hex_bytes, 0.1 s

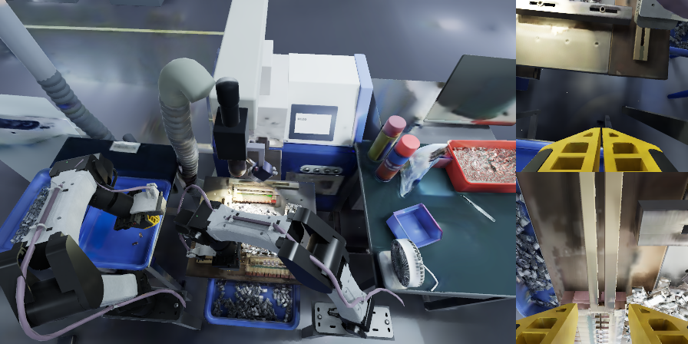R -61 778 223, 21 98 -3, 6 2 100, 33. L -274 684 294, 53 85 -1, 4 -4 -100, 0. Camera 872, 1 84 55, 100 -1 0

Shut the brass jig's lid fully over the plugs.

81C8008538077EC803A2889C7E283F7DE846827FFF
